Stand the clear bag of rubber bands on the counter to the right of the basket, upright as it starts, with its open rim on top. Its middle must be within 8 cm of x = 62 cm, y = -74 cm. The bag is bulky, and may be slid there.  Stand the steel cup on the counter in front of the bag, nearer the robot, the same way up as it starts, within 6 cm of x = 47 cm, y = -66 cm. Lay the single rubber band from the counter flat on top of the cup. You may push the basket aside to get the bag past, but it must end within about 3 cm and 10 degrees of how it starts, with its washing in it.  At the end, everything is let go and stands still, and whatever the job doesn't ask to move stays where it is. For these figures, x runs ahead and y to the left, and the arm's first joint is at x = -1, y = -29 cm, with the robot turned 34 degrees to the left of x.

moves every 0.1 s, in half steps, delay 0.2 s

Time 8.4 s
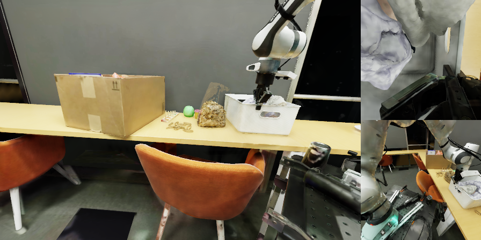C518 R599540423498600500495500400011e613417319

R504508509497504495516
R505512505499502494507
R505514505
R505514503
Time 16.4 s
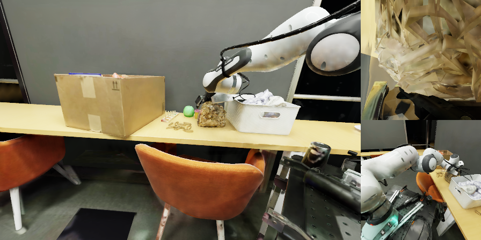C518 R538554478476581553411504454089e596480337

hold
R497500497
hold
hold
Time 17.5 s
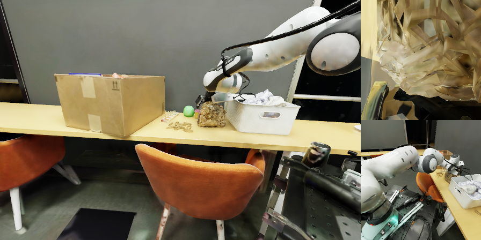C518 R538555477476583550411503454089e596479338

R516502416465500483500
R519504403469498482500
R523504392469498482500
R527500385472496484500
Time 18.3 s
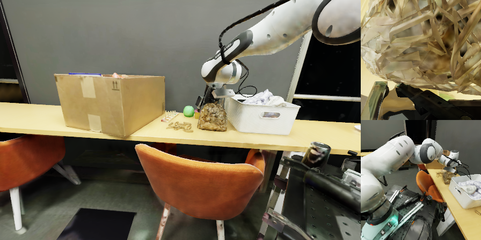C518 R539558458486595527413501451089e592464334

R542492376481476480500
R536494379486464476500
R531494384490456474500
R529492393494448473500
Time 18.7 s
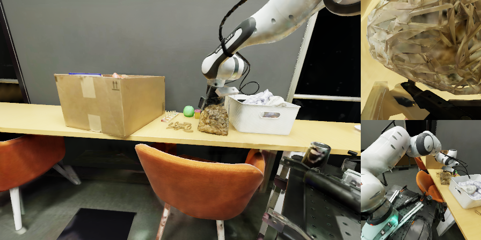C518 R542558445492598518418504443089e590453330

R529492401496444472500
R531492411496444472500
R535492418496444474500
R538492424495442477500
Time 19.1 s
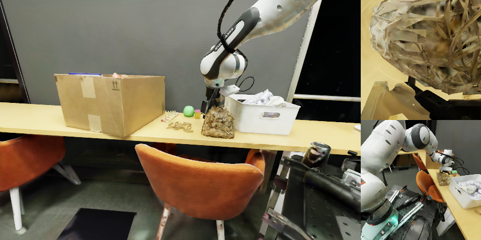C518 R542558433502599514435512425089e587445325

R540492425493442479500
R545492426494440481500
R547494428492440481500
R549494427490440484500
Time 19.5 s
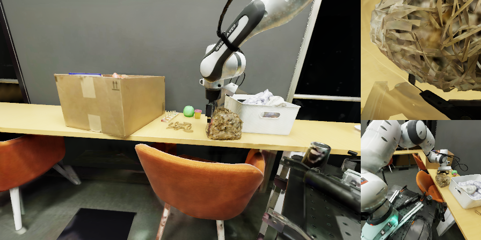C518 R544559423511598513464517408089e586440320

R549494427490440484500
R551492427489440486500
R553492426489440486500
R559492427487440487500
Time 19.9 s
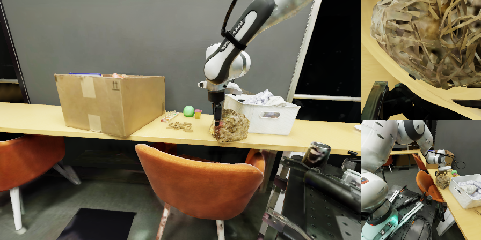C518 R549560417517598513490515402089e586435318

R564492428487440487500
R575494434485442487500
R585494440485444487500
R595492448486450491500
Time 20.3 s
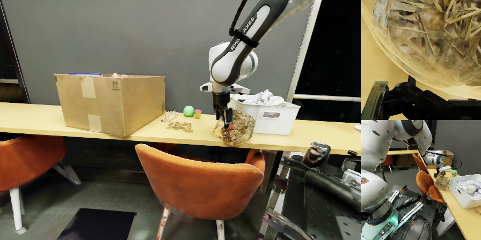C518 R556560409523596514524508403089e589429315

R602492452487454495500
R612492458487462499500
R617494463488466501500
R614494468490474502500
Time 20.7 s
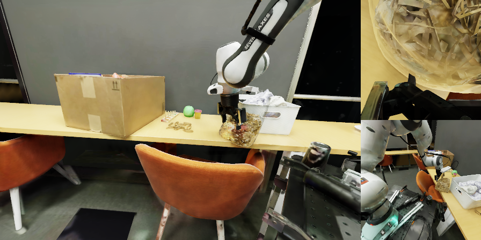C518 R566560405525596514546501411089e593424314

R604494472494480501500
R583494475497488503500
R563492478497492503500
R541492482499494504500
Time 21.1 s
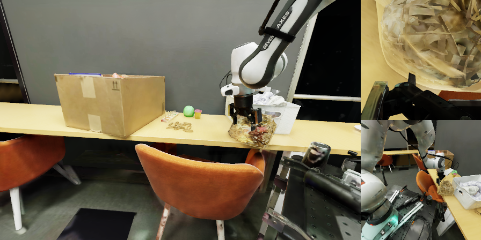C518 R578560403525596513554497416089e598420314

R527490484
R519490485
R517490486
R515490486
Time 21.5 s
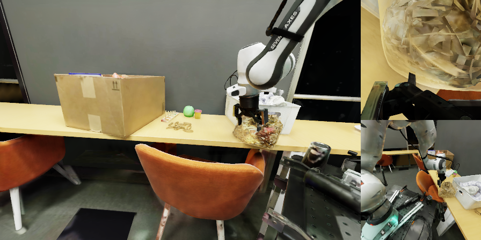C518 R583560402525596513556497417089e600419314

R515490486
R516490488
R514492489
R512492491
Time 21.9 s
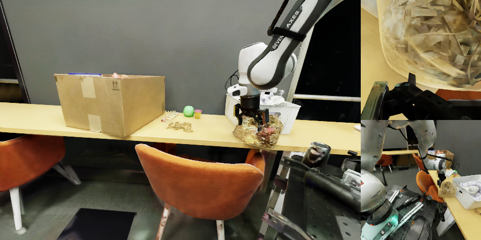C518 R583560402524596513556497418089e601418314

R510492491
R511492493
R511492493
R511492493
R511492493
R511492493
R511494493
R509494494
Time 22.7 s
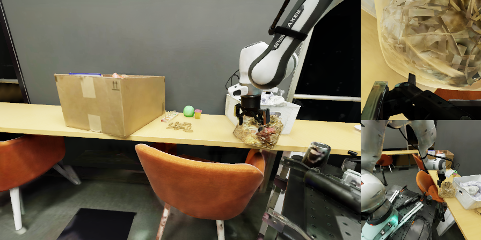C518 R583560401524596513557497418089e601418314

R505498497
hold
hold
hold
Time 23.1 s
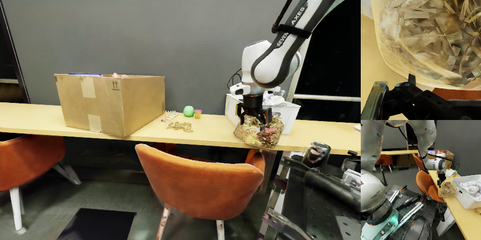C518 R585559400523596513557498418089e602416313

hold
R506500501
R514500499
R533500499
R551500497
R575500495
R593500495
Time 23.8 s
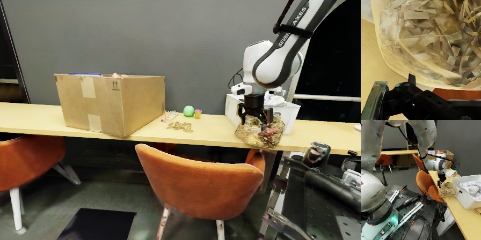C518 R587559401523596513557498418089e603416313

R603500493
R607500492
R607498492
R605496493
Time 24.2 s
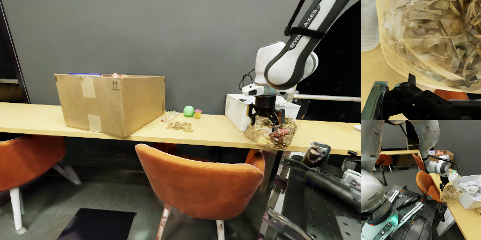C518 R600559400523597513557498418089e607414313

R603496493
R601496494
R602496495
R602496495
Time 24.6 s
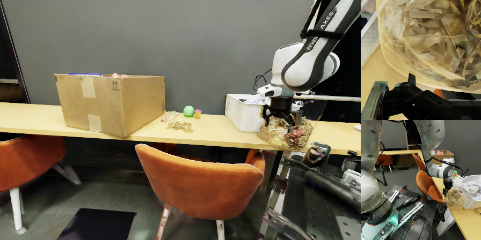C518 R616559400523597513556498417089e613412314

R604496497
R604496497
R604496499
R603496501
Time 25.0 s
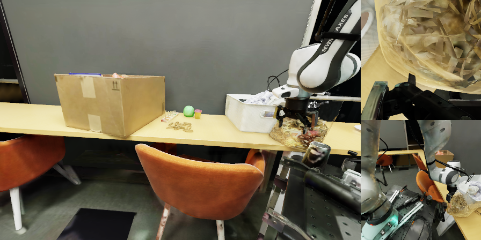C518 R631559399522597513556498417089e620411315

R603496503
R603496503
R603496510500494498500
R600498516497488497500
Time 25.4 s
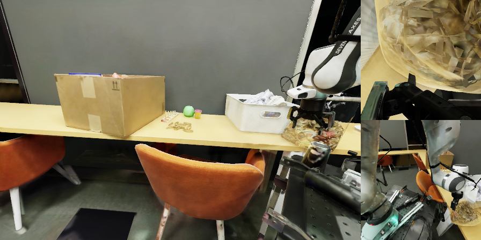C518 R647559398523597513556498417089e626411316

R596500527495484497500
R593500538495480497500
R592502553495480497500
R592506563495482497500
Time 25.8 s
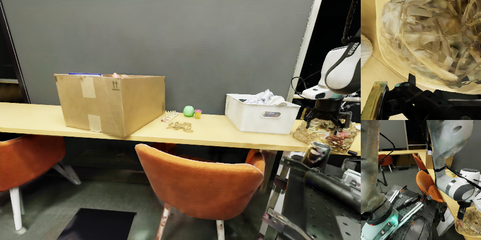C518 R663558398523597513560496420089e633411317

R587512575495486497500
R583516584495488497500
R575520594494490499500
R568522601494492499500
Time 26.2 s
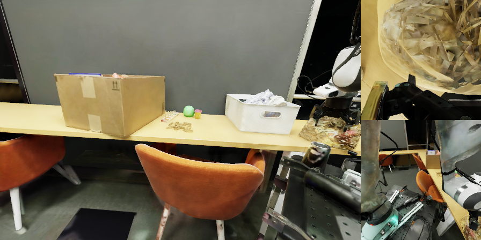C518 R677556404523596514567495426089e641413319

R563524607494494501500
R560524611496494501500
R557526614496494501500
R555528615496496501500
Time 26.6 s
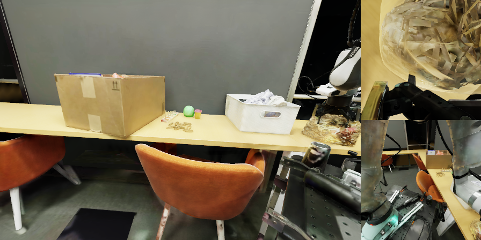C518 R689556414524596514570493429089e647418323

R553530615496496501500
R553530615496496501500
R547530606496496501500
R541532597498496498500
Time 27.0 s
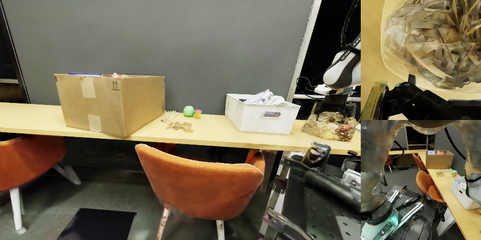C518 R699555428525596513572490432089e652426329

R528532578
R516532562
R498522537
R484512520497504505500
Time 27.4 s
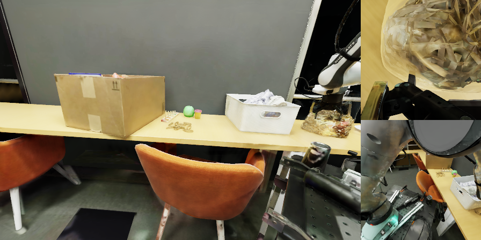C518 R705555437527595514573489433089e655433333

R463486498498512509500
R445462482496518511500
R414422464497528513488
R390388449497536515488
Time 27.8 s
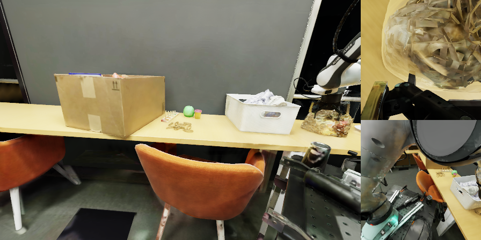C518 R706555439527595514573489432089e655434334

R366360442496542517470e449386421
R355344439496544519480e447386411
R337356441497548521465
R326374445497550521476
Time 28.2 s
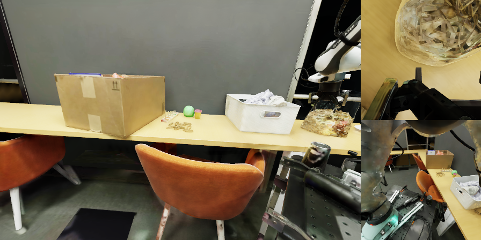C518 R694540436524597510563492423070e650424328

R305416452496550519486
R292452461496550519500
R284488471498548519500
R284510477498548517500
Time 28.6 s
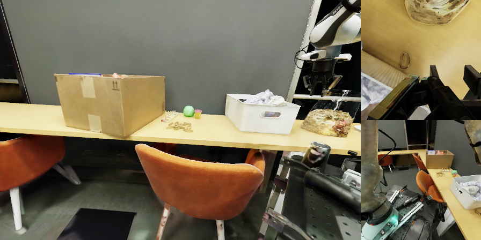C518 R671520430517598506545497411040e642412317

R288518480496548517500
R289520484496548517500
R298516486495546515500
R303514489495546515500
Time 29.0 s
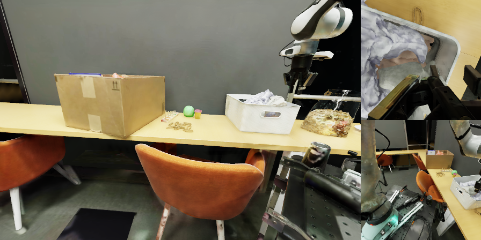C518 R636520428509600503523501403040e634409315

R328514494495540513500
R352516499496536511500
R392516504496528509500
R422514509495522507500
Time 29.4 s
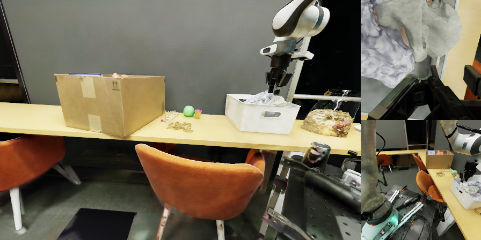C518 R610520425503600502505502400040e628409314

R449514511495516505500
R468512513495512505500
R474510512497508503500
R476510512497508503500
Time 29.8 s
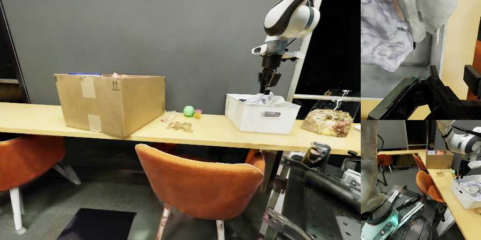C518 R603521425501600502499502400040e626410315

R478508511497506503500
R477508509497506503500
R477510509497506503500
R477510509497506503500
R477510509497506503500
R477510509497506503500
R477510509497506503500
R479508509497504503500
R485506507
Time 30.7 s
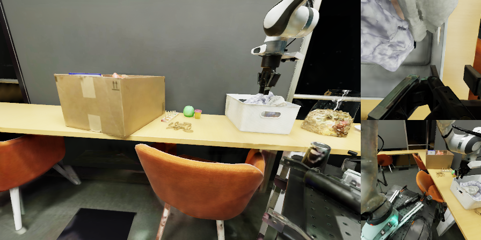C518 R602521425501600502497502400040e625410315

R491504504
R496500501
hold
hold
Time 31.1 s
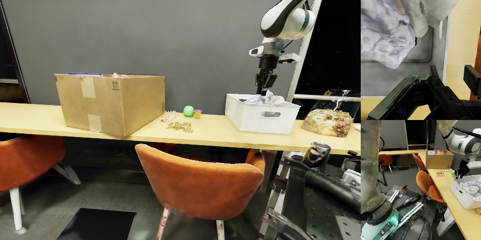C518 R600523426500600501496501400040e625412317

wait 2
R498508498
R498518500
R498546502
R499570504500502500500
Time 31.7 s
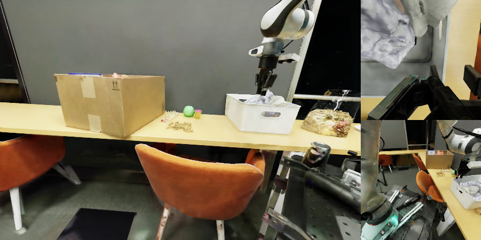C518 R600523426500600500496500400040e625412317

R497590507
R498600511
R498584509
R500562508
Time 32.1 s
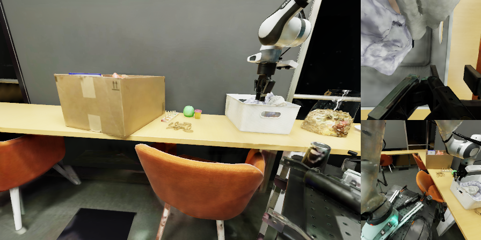C518 R600533426500600498495498400040e624416321

R499532506
R499510506
R499500506504500499460
R499496506504500499460
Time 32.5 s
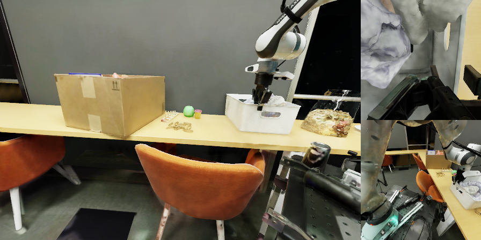C518 R600541426500600498495498400040e623419325

R499498506504500499463
R501498506504500499473
R503500503504500499484
R503500505504500499494
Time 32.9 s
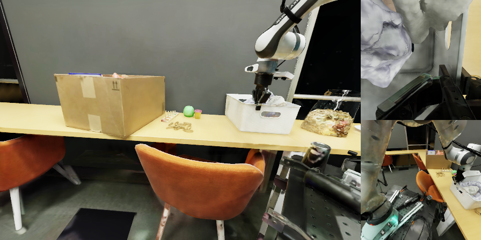C518 R600541426500600498495498400011e623419325

R505500505504500499495
R505500505504500499495
R505500505504500499495
R505500505
R505500505
R505500503
R507500503
R506496492502498500495
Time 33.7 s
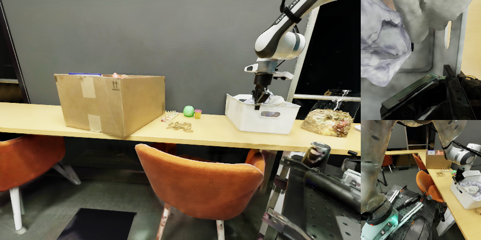C518 R599541427500600499495499400005e623419324

R505490485502496500495
R502486456502488500495
R501482430502482500495
R497480398502476498495
R494480374500472498495
R493480360500470498495
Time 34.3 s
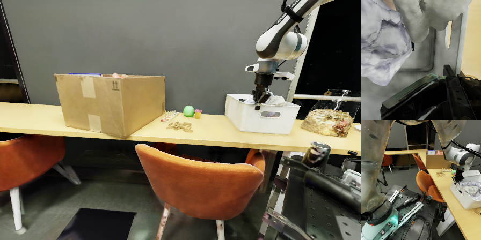C518 R599541425499600500497500400005e623417323

R494478356500468498495
R497480359500468498495
R498480365500470498495
R500480375500476498495
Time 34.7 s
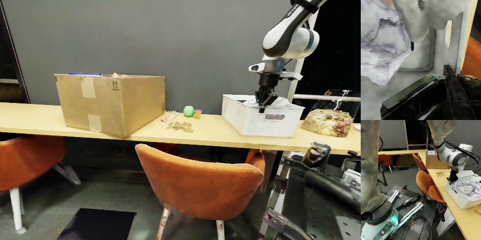C518 R597541410499600500507500400005e624410315

R501482385500482498495
R502482401500486498495
R504484417500488498495
R505484439500490498495
